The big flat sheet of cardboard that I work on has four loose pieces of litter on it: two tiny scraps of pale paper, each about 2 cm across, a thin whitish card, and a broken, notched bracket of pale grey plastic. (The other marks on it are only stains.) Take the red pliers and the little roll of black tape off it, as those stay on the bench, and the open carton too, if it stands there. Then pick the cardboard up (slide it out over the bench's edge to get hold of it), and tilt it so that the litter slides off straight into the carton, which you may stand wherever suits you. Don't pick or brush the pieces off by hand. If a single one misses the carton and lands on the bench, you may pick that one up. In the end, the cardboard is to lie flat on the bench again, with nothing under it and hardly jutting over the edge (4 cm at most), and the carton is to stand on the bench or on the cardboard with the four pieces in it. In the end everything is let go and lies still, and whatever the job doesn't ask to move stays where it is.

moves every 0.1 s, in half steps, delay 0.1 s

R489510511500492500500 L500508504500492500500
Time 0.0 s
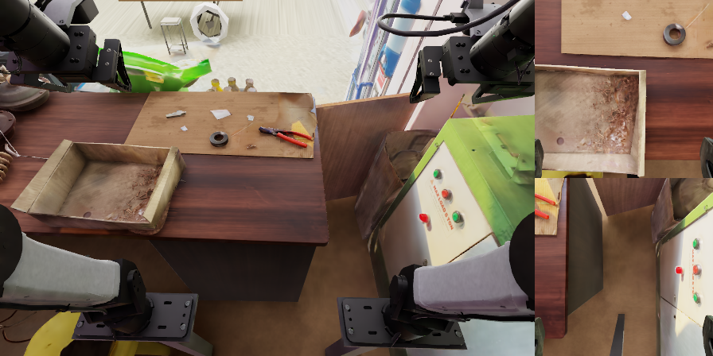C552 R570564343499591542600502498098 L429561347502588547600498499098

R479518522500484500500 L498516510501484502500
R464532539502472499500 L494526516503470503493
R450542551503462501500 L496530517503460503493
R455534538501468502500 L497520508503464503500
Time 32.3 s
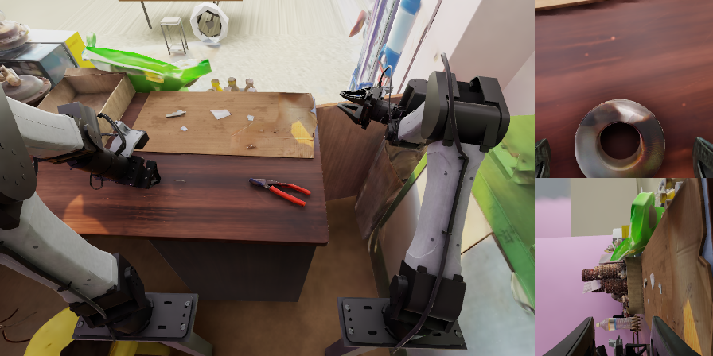C552 R550612412414501551500600498035 L417632356510589544598499479089

hold
R499528503 L498474505508500503500
R497554503 L496446510518500507500
R496576506 L491424521524500510500
R496602506493500503500 L489420526525498509500
R495608509491500504500 L489424531523498508500
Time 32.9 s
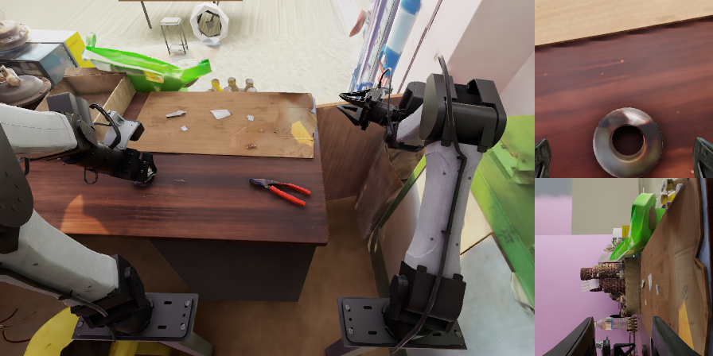C552 R550618412414500551500600500035 L417623358507584554598505479089

R488592512493500503500 L480440556516496502491
R482578514494500502500 L473452581509494496491
R480572515 L471468597503490492495
R468560516494502502500 L474490593495490487491
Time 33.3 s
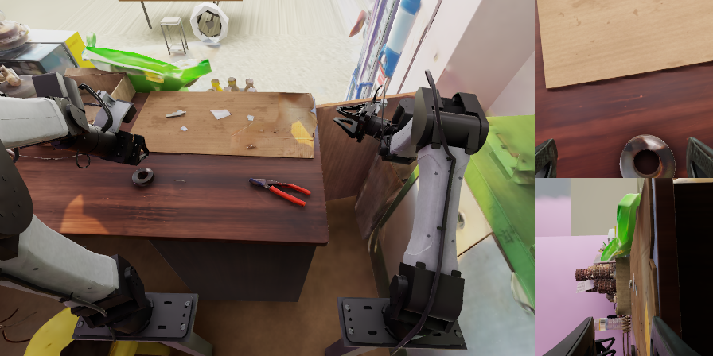C552 R550627413414500551500600500035 L413615368505581559598508481081

R456552514494500502500 L472494594492488486491
R452540514 L474494598494488485500
R464534513 L484494574498492490500
R479534511494502502500 L487498573497492488492
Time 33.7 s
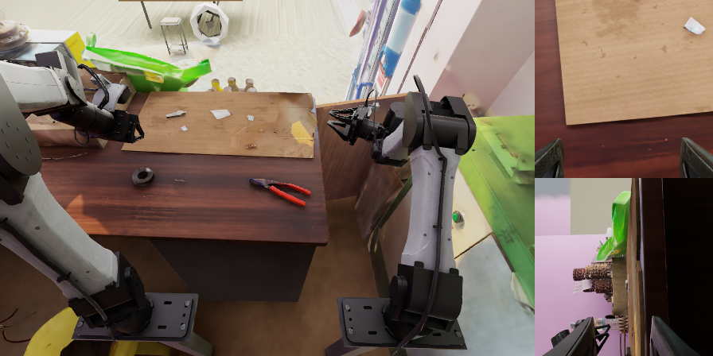C552 R544630414414500550500600500035 L408614380507583556599501487072

R489534509494504502500 L488500579495492487492
R490536508494502502500 L481500599494490485500
R490536507493502503500 L490502574495494489500
R489536505493500503500 L492502575497494488491
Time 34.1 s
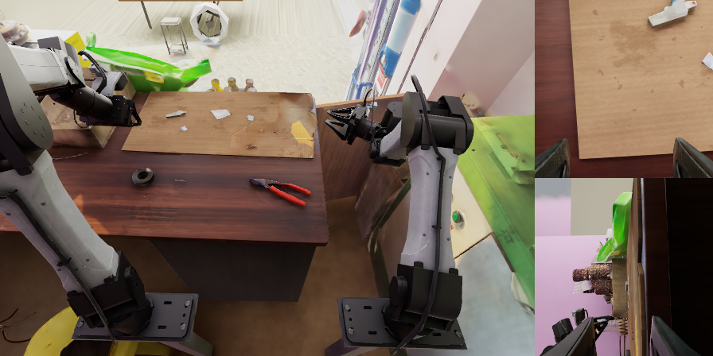C552 R544630415414500552500600500035 L404614391509584553599495491065

R490530502493500503500 L492502579495494487491
R492516501 L486502599495492487500
R497502503 L494508574495494489500
R499496503 L494518574498494490493
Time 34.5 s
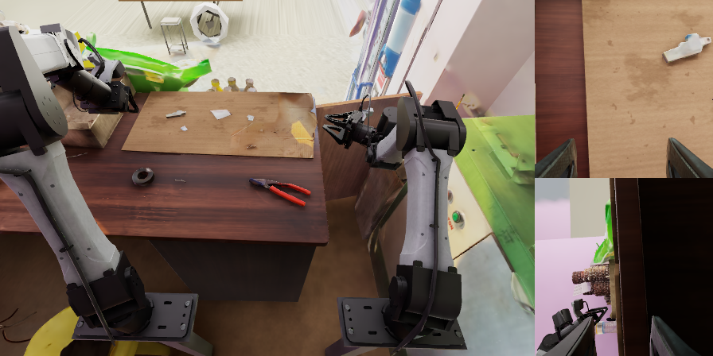C552 R543634415414501551499600496035 L400613402512586550599489495056

L494522572495494489493
L491528577495494489500
L497530560496494491500
L502536540499496492500
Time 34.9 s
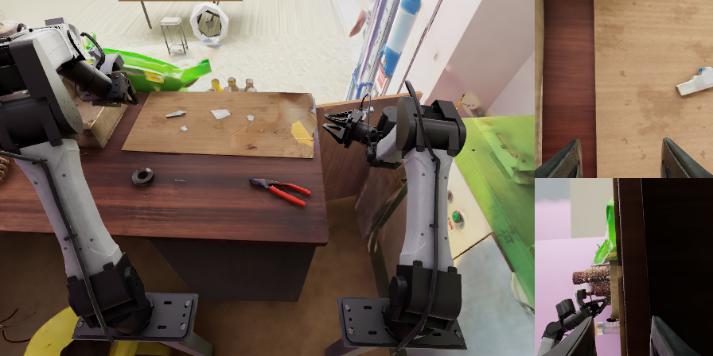C552 R543634415414501552499600497035 L397615411515586548599484498050

L505536526
L505540522
L504542520
L503544516
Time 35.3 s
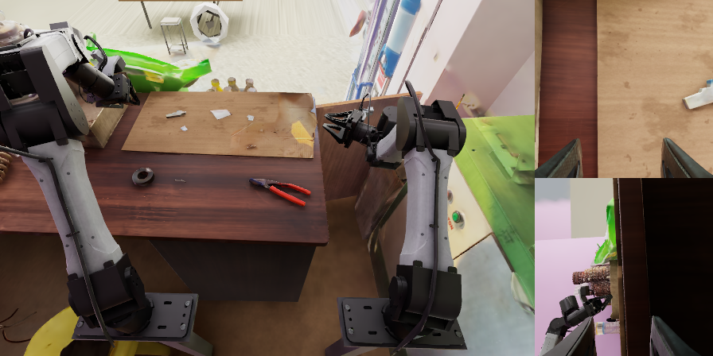C552 R543634415414501552499600497035 L397618413516586549599483498050

L505546511
L505552507494498496500
L504556505492498497500
L505558502492498497500
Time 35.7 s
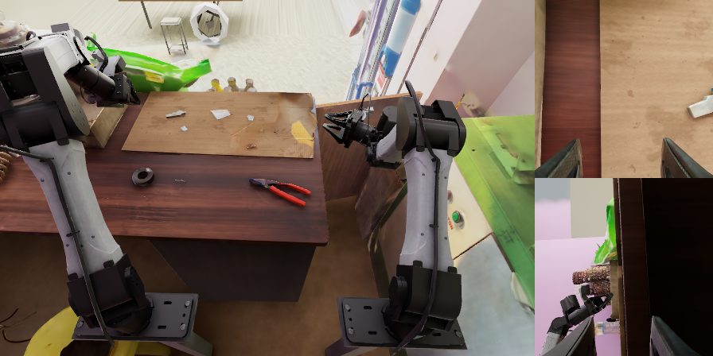C552 R543634415414501552499600497035 L397619414515585550599484498050

L505554502492498497500
L504548500492498497500
L505544502492498497500
L505542502494498496500
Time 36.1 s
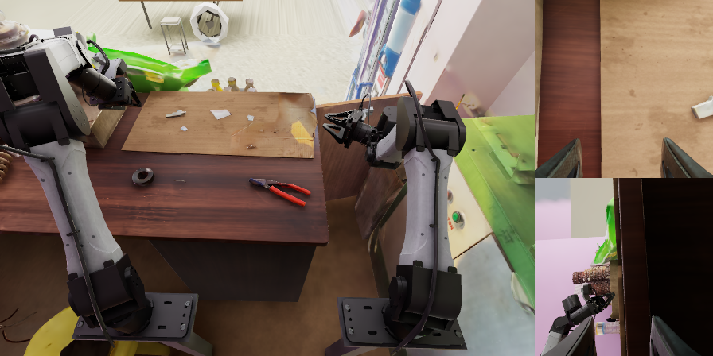C552 R543634415414501552499600497035 L397620415515585550599483498050

L505542502494498496500
L505540502494498496500
L506536500492500497500
L504522500
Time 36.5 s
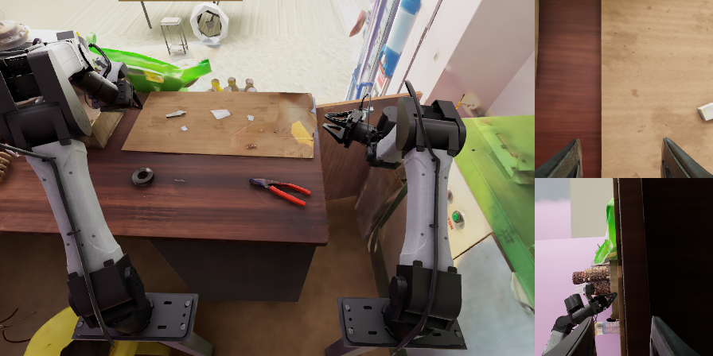C552 R543634415414501552499600497035 L397625414516586548598482499050

L505504502
L504490505
L502488506
L502488506
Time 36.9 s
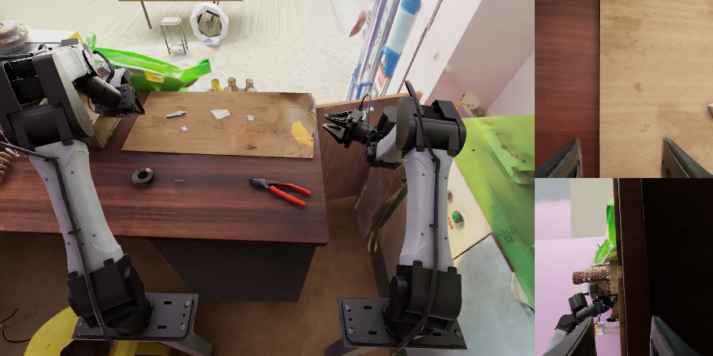C552 R543634415414501552499600497035 L397627414517587547598481499050

L500488504
L500488504
L497488503
L499490503
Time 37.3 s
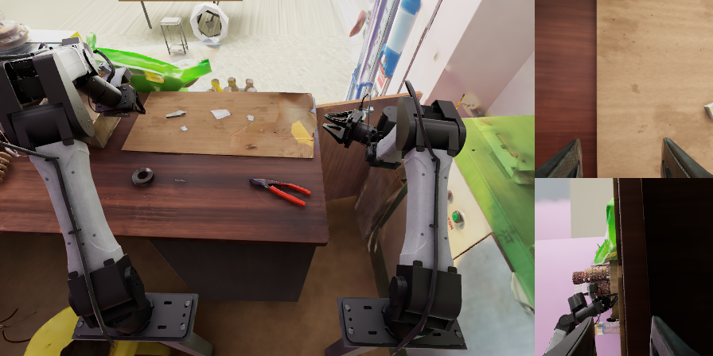C552 R543634415414501552499600497035 L397626414517587547598481499050

L499492503
L498494501
L498496501
L498510501
L498526501
L500540500503498501500
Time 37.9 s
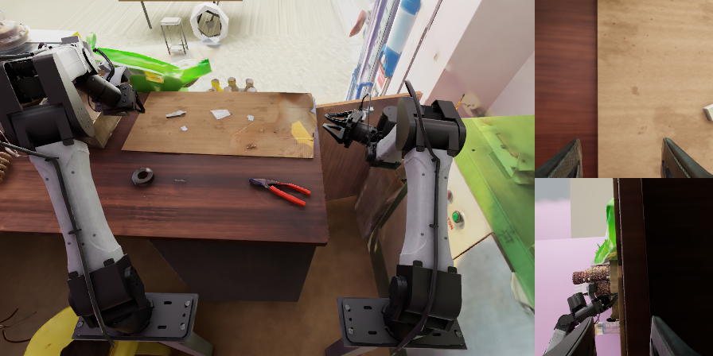C552 R543634415414501552499600497035 L397625416516586549598482499050

L503558492
L518560481492498497500
L529544486495498498500
L542534487495500498500
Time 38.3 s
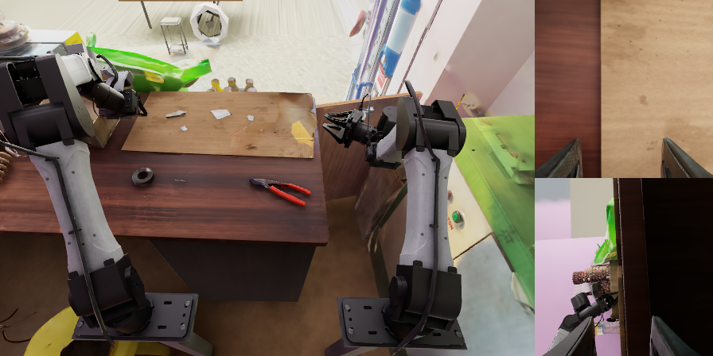C552 R543634415414501552499600497035 L399632416515585551599483499050

L548518486495500498500
L556512483493498499500
L560512483494498496500
L564512482494498496500
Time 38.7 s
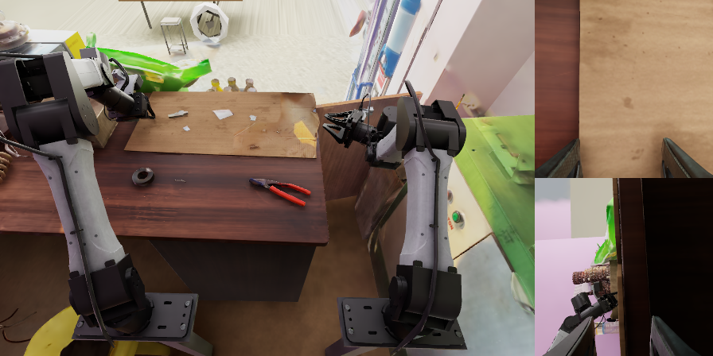C552 R543634415414501552499600497035 L404633417514585550599484499050

L564512482494500496500
L561512481494498496500
L562512482494498496500
L544512481494498496500
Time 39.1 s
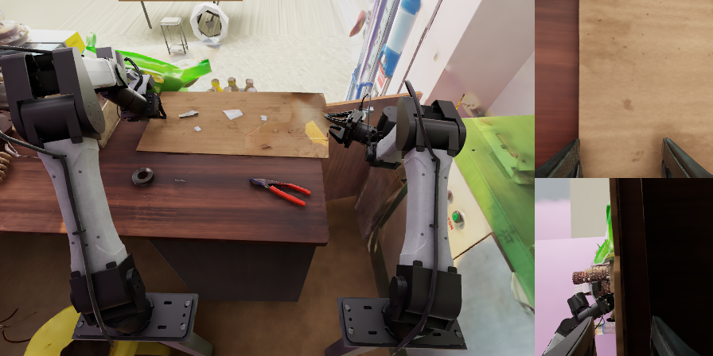C552 R543634415414501552499600497035 L414633417514585550599484499050

L527512482494498496500
L507484486501498497500
L497456488506500500500
L490416476514498503500
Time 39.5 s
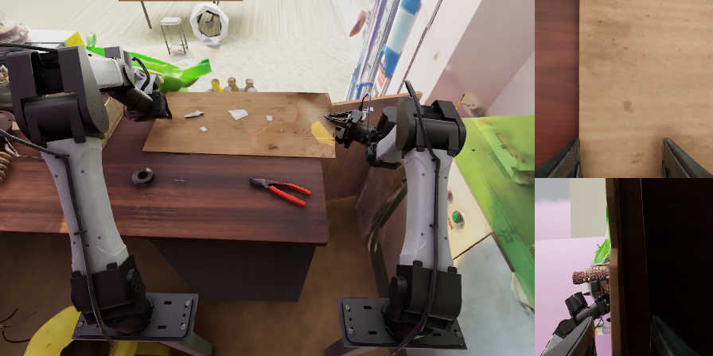C552 R543634415414501552499600497035 L415632416515585550599484499050

L479378465524498505500
L471370436527494508508
L468382409527494508508
L464410383520492507511
